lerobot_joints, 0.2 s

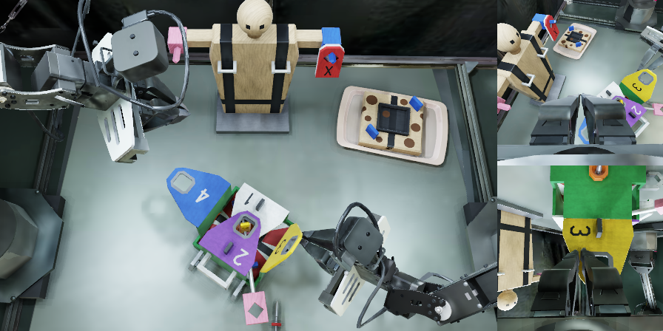R joints 24 1 44 -90 49 127, -8 -59 136, 49 73 -47, -83 55 -2, 0. L joints 17 -27 26 2 44 1, 117 119 305, 24 -70 -68, -96 -28 -5, 0. Camera -176 27 808, 40 0 -92, 2 -100 0
{"right_j1.pos": 24.0, "right_j2.pos": 0.9, "right_j3.pos": 44.4, "right_j4.pos": -90.0, "right_j5.pos": 49.4, "right_j6.pos": 126.8, "right_grip.pos": 0, "left_j1.pos": 17.3, "left_j2.pos": -27.0, "left_j3.pos": 25.8, "left_j4.pos": 2.3, "left_j5.pos": 43.6, "left_j6.pos": 0.8, "left_grip.pos": 0}

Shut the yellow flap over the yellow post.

{"right_j1.pos": 19.8, "right_j2.pos": 2.1, "right_j3.pos": 40.9, "right_j4.pos": -91.8, "right_j5.pos": 46.7, "right_j6.pos": 125.2, "right_grip.pos": 0, "left_j1.pos": 28.7, "left_j2.pos": -31.8, "left_j3.pos": 36.4, "left_j4.pos": -20.9, "left_j5.pos": 37.7, "left_j6.pos": 26.9, "left_grip.pos": 0}
